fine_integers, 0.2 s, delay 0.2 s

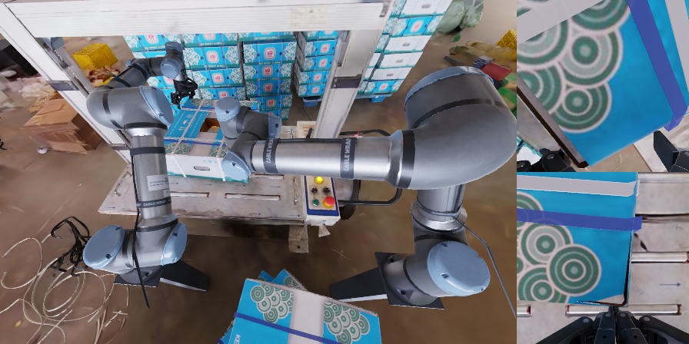R 368 126 145, 10 -2 -100, 1 -100 2, 0. L 822 526 133, -4 17 -98, -85 51 12, 88. Camera -115 3 757, 59 7 -80, 7 -100 -4
36758,12579,14472,31136,209,1502,0,82227,52565,13283,-15086,26921,2604,8760

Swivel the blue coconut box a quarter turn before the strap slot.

37918,11230,14913,30796,848,1586,0,80919,53982,13779,-15765,26547,2673,8755
